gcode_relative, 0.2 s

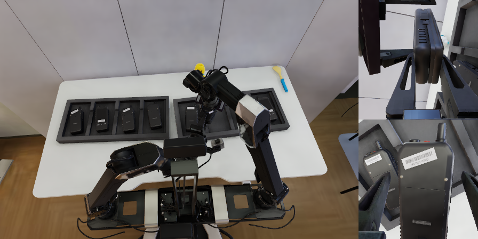R 338 -131 142, 38 -19 -91, -45 -89 0, 81. L 271 -97 137, 90 -44 -3, -11 -17 -98, 27. Camera -161 11 890, 50 -1 -86, -5 -100 -2

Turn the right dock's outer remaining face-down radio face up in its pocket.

T1 G91 G1 X0.2 Y-0.8 Z1.2 A0.1 B-0.2 C0.0 S81.6
T2 G91 G1 X0.1 Y0.5 Z-0.3 A-21.2 B10.4 C-1.8 S0.0
